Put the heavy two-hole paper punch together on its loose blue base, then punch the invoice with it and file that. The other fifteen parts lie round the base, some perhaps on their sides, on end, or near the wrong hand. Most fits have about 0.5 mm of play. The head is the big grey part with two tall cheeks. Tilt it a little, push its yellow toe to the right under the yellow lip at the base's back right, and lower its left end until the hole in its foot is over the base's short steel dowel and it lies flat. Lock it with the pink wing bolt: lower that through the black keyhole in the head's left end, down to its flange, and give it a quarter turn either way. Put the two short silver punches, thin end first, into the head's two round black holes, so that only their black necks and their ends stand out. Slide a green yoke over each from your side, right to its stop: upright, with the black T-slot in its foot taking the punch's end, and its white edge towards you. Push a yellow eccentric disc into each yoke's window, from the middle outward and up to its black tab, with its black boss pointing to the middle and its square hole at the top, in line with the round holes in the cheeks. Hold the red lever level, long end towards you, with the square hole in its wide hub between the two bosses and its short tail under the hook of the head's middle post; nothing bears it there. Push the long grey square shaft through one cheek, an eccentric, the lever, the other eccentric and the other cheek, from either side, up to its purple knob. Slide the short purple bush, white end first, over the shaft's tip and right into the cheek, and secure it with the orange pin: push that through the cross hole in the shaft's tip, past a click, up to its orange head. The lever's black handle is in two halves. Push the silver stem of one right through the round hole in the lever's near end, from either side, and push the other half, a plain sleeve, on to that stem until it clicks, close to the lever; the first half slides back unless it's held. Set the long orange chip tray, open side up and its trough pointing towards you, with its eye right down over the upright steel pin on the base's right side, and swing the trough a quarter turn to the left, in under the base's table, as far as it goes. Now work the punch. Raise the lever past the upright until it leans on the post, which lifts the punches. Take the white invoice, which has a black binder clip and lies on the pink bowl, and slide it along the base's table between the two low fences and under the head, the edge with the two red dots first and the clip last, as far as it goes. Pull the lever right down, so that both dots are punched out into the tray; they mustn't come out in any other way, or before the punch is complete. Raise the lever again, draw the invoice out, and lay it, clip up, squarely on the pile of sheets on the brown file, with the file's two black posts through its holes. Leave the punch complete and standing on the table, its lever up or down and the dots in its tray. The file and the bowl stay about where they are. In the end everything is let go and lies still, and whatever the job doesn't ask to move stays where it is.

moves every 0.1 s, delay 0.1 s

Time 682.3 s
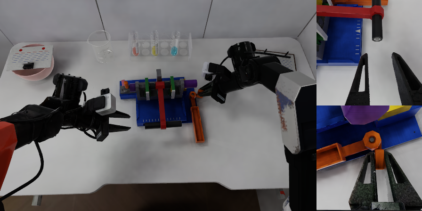C563 R536668346435575515522499598010 L480646309587548508509500400028

R501503500
R500503500
R500503499
R501502500
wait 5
R500499499500504500491
R500498499501508500491
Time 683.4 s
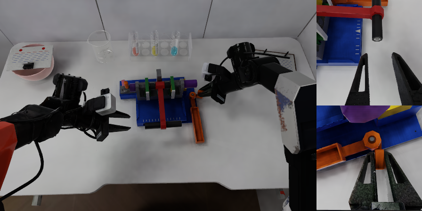C563 R536669346435575515524501597010 L480646309587548508509500400028

R501498497501513499491
R501499497501516499491
R500499496501518499491
R500498496502518500491
R499498496502518500491
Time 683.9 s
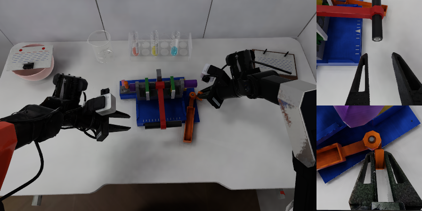C563 R536669344443575533550501586010 L480646309587548508509500400028

R499498496501518500491
R499498497501518499491
R499498497501518499491
R498498497502518500491
R498498497502518500491
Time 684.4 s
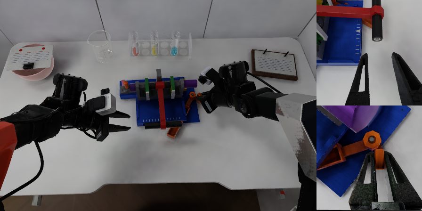C563 R535669343457575550576501565010 L480646309587548508509500400028

R498498497501518500491
R498498498501518500491
R497498498501518500491
R497498498501518500491
R497499499501517499491
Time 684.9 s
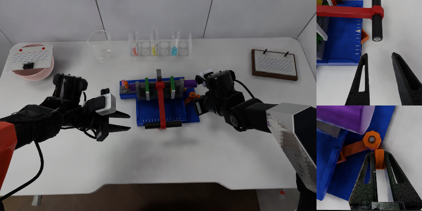C563 R534669341475575561593501536010 L480646309587548508509500400028

R497500499501517499491
R497499499501518500491
R497499499500518500491
R496499499500518499491
R496499500500518499491
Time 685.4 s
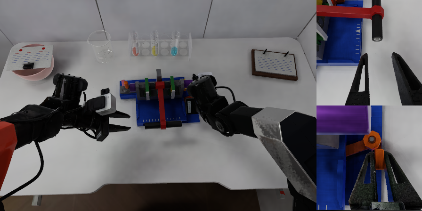C563 R533669340496575566600501505010 L480646309587548508509500400028

R496499500500518499491
R496499500500518500491
R497499500500514499491
R498499500500510499491
R499499501500505500491
